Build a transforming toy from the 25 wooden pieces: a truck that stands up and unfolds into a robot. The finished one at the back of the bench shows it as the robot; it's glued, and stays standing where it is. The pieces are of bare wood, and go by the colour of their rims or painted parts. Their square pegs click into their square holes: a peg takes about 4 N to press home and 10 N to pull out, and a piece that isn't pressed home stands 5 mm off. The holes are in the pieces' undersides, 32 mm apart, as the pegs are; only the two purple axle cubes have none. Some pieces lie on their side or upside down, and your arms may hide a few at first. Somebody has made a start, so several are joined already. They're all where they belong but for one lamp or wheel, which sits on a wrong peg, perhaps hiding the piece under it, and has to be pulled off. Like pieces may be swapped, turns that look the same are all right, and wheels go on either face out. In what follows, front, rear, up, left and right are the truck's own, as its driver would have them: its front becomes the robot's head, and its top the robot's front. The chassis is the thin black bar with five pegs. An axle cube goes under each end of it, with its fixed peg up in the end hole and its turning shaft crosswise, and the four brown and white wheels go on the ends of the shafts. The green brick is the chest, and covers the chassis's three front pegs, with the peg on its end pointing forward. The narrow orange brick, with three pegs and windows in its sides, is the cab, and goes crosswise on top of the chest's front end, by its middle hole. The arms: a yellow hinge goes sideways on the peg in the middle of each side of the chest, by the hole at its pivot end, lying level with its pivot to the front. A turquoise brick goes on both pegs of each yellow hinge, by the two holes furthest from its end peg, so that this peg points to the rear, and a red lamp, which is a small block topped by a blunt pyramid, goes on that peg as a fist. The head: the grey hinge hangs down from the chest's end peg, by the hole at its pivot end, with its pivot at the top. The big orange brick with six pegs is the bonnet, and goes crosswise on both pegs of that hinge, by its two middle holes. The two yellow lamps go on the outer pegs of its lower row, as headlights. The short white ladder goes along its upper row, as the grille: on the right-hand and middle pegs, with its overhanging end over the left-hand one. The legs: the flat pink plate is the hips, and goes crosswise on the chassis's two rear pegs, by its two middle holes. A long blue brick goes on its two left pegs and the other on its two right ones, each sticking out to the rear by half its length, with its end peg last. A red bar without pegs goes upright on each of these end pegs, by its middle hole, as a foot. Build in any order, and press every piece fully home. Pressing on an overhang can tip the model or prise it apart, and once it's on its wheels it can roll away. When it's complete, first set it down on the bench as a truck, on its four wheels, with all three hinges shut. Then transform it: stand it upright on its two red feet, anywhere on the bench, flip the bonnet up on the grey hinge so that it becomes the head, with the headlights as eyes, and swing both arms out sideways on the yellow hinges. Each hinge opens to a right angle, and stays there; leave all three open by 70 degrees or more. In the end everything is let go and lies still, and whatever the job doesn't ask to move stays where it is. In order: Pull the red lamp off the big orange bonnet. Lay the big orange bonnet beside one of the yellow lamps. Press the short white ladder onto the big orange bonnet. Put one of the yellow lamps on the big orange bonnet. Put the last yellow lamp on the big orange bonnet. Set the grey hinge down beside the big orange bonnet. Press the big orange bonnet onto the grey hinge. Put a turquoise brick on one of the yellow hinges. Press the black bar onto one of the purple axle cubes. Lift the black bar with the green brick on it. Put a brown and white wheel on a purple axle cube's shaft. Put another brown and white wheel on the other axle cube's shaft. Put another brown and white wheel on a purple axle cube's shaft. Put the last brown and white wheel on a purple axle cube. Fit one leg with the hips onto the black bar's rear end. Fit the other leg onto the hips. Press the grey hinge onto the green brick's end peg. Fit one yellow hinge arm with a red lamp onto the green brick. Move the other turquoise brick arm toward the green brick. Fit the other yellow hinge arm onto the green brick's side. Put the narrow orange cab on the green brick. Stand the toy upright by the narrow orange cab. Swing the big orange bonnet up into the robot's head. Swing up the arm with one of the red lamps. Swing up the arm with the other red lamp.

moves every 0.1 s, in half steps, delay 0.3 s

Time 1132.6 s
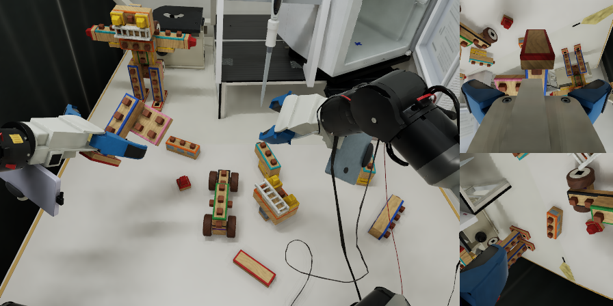C548 R523608367473573562472556422047 L449616363533566568415489552029

R428514460490464500500 L526528475503526520490
R431512460490466500500 L524526476502524519490
R424516453490464500500 L527530473502524519490
R422518447490464500500 L533532471502526519490
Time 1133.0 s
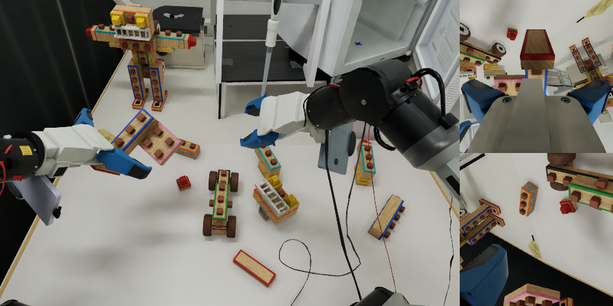C548 R513609364463576553489553416047 L454620360534569564427476564029

R427520446490464500500 L529532472502524519490
R428520444490464500500 L527530473504524518490
R433518444491466502500 L524530476502522516490
R440516446493470501500 L521528478501520514490
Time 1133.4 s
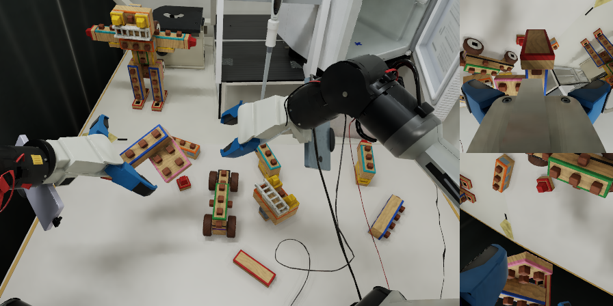C548 R503612359455578544502550413047 L458623356536571561438469573029

R449512451493474501500 L518522481501518512490
R456512461494480502500 L515522483501516512490
R464512467494484502500 L514524482501514512490
R468512472496486501500 L512522483500512510490
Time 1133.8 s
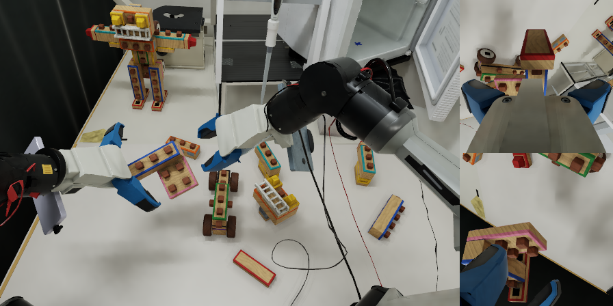C548 R493615353449580533517546413047 L463627352538573557452463580029

R471510477496488501500 L509520488499510508490
R474508480497490502500 L507516489501508507490
R475506481498492504500 L506516488501508507490
R475504481498492504500 L506518488499508506490
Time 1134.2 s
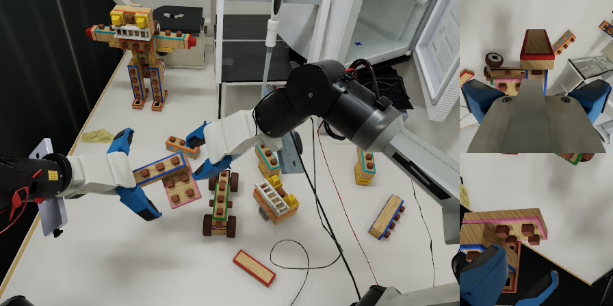C548 R488618349448581526525544414047 L466629349539574555463459583029

R475506481498492504500 L505518491499506506490
R481508482497492502500 L504514492499504506490
R485506484497494502500 L502510496
R489504486497496502500 L497508500
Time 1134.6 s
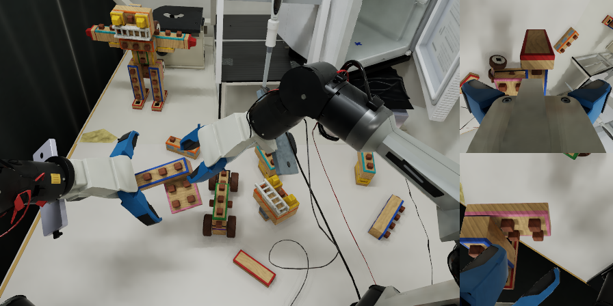C548 R486619348447581525527544414047 L467631347540575553469456584029

R490504487 L497508500
R489504486 L497508500
R489504486 L497508500
R493502488 L497506500
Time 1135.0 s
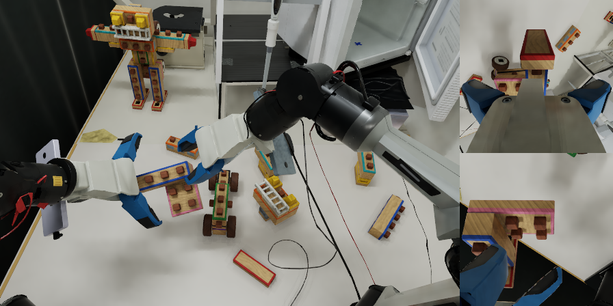C548 R485619348446581524528544415047 L468631346540575553471455585029

R497502492 L497504500
hold
hold
hold
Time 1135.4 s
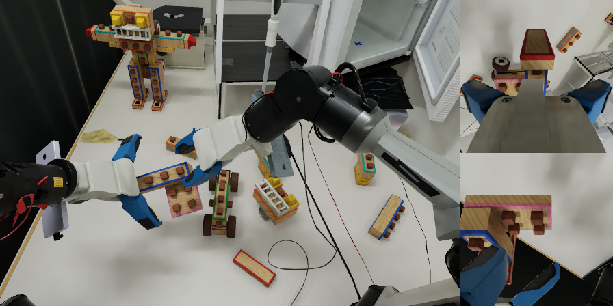C548 R484620346445581522529543414047 L468632346539575553471456585029

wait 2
R490512503500498500500
R482522506
R482522506
R482524506
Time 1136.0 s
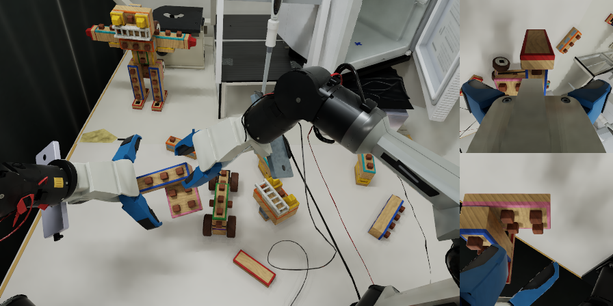C548 R483620346445581522529543415047 L468632346539576553470456585029

R485522507
R487522506
R489520506
R489518506
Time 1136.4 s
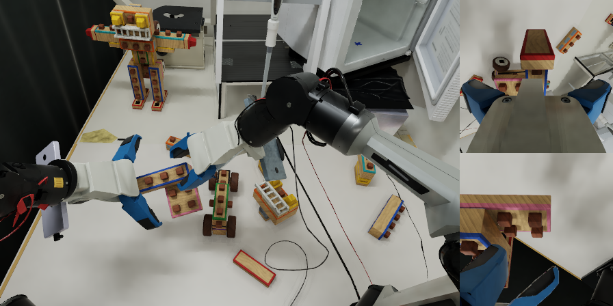C548 R481623347445580522530543415047 L468632346539576553470456585029

R489516506
R489518506498500501500
R491516505
R494512502
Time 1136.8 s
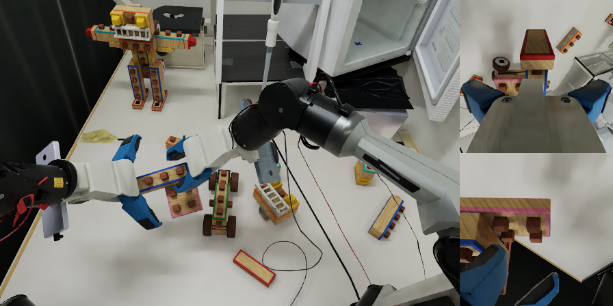C548 R479625347445580522530543415047 L468632346539576553471456585029

R497506502
R500504503
R501504502
R501504502
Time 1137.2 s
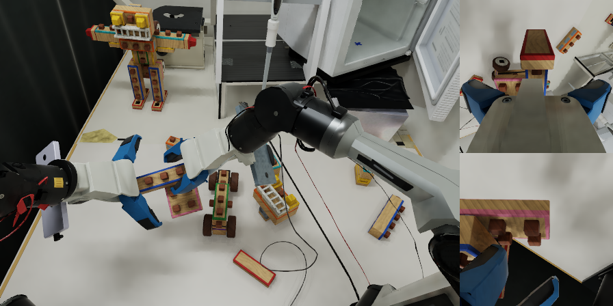C548 R477627347444580521530543415047 L468632346539576553471456585029

R501504502
hold
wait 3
R500500500500500500460
R500500500500500500460
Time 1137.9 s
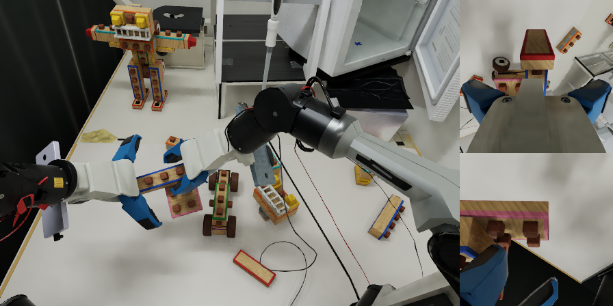C548 R477628347444580521530543415047 L468632346539576553471456585029

R500500500500500500469
R500500500500500500472
R500500500500500500472
R500500500500498500472
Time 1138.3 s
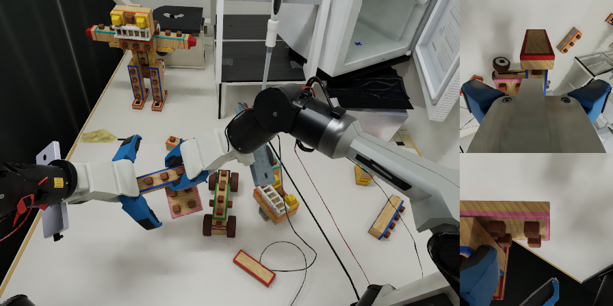C548 R477628348444580521530543415029 L468632346539576552471456585029

hold
hold
hold
hold
L501498502500500500519
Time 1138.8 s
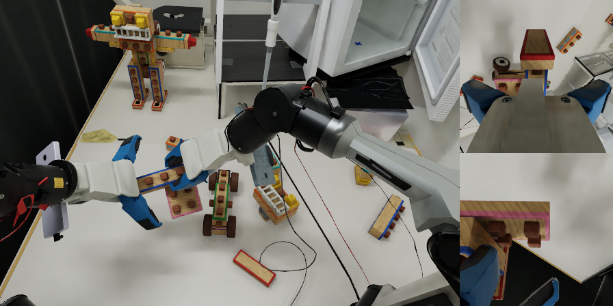C548 R477628348444580521530543415029 L468632346539576552471456585029

L501498502500500500519
L500498500500500500515
R500496500
R500494500
R500494500
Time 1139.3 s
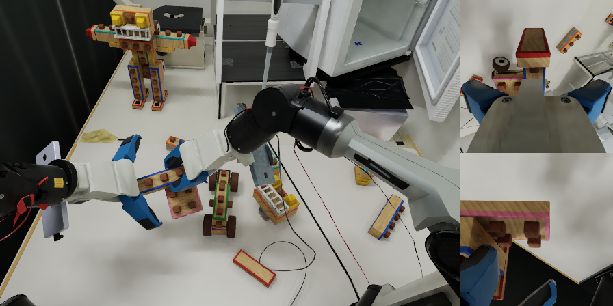C548 R477629347444580520532543416029 L468632346539575553470456585046

R500494500
R500494500 L494482492
R500494500 L489462483
R500496500 L483446475
R500496500 L478440469
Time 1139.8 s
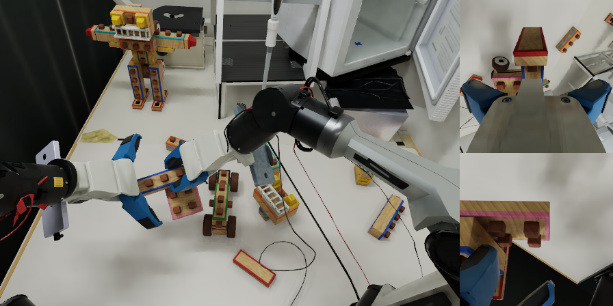C548 R477629347444581520531543415029 L468631346539575553470456585047

R498490520498516501490 L483460475
R497484538495532504490 L489486483
R498476555494544505490 L494504489
R495476565495548507490 L497508492
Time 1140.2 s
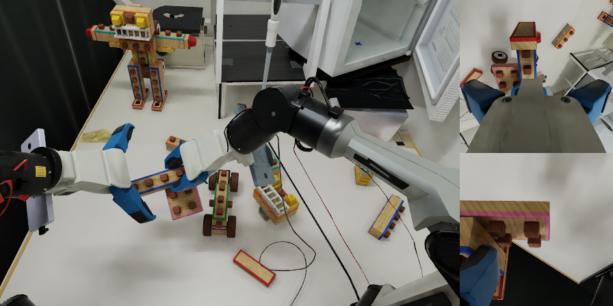C548 R477629347444581520530542414029 L466622344540575553470455584047

R495476568496548508490 L498506494
R493474569497548510490 L498506494
R492468570499548511490 L499506496
R492464570500548513490 L500504497
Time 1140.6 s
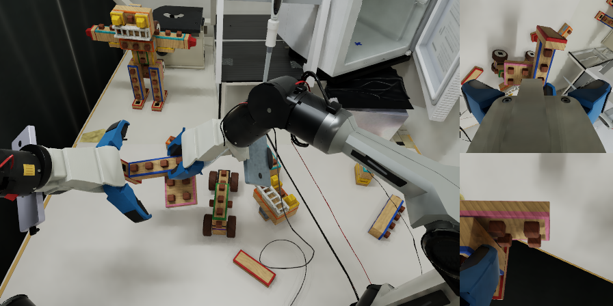C548 R477626354448581528508538408029 L465620343540574554470455584047

R490460569501546517490
R491458566502546519490
R489456564503544520490
R489452564503544520490
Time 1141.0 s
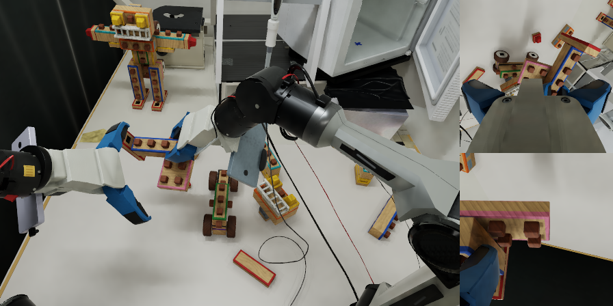C548 R477622363453580538481533408029 L465620342539575553470456585047

R493456562502544522490
R496460557502544522490
R504474550500544520490
R509484544502544519490
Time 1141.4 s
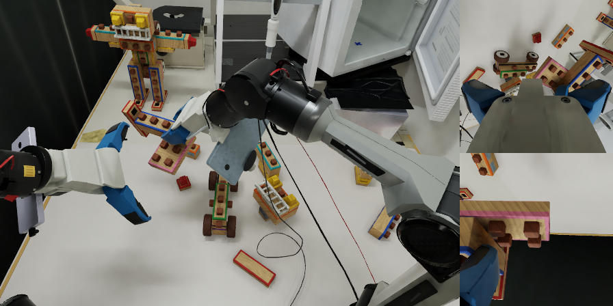C548 R476617371457577548454527415029 L465620342539575553470456585047

R518496539501544517490
R523506535501544514490
R532526528499544511490
R540538522499544508490
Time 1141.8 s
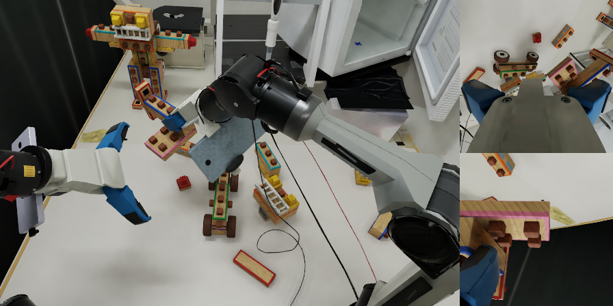C548 R478615376464575556431519430029 L465620342539575553470456585047

R550548514501544507490
R554552511501542504490
R540532509505530503490
R543524507508528504490
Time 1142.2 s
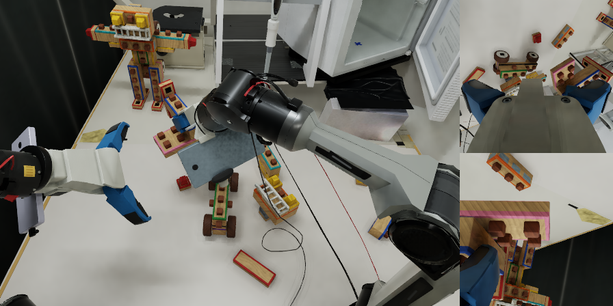C548 R485620378475575561414511450029 L465620342539575553470456585047

R549524504511530504490
R544520504511526504490
R548524503511528504490
R554528501512528506490
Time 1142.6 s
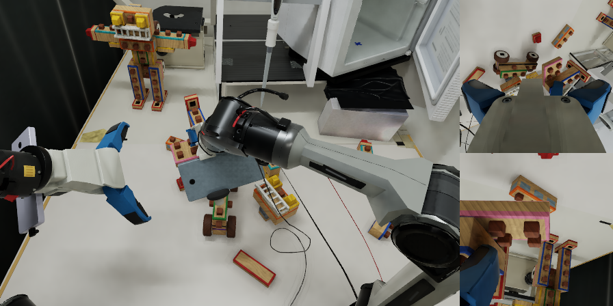C548 R493630377488577563405510470029 L465620342539575553470456585047

R542518502514522504490
R541516503514520504490
R537512504515516503490
R535512503514516504490
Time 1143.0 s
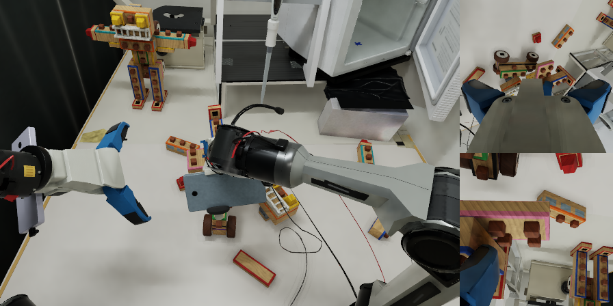C548 R502637375498575566401507488029 L465620342539575553470456585047

R525506506512510503490
R516504508511506501490
R510504510513502500490
R507506509512500499490
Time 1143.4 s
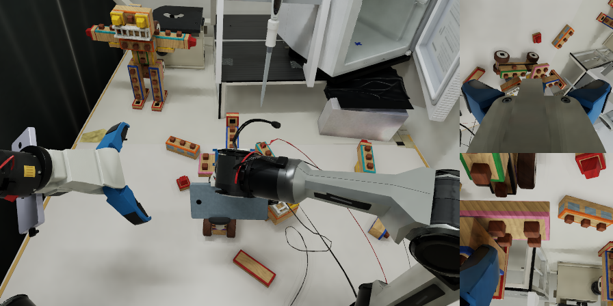C548 R509642373504573568400504502029 L465620342539575553470456585047

R507504509510498497490
R507504509509498495490
R507504509508498497490
R507506509508498497490
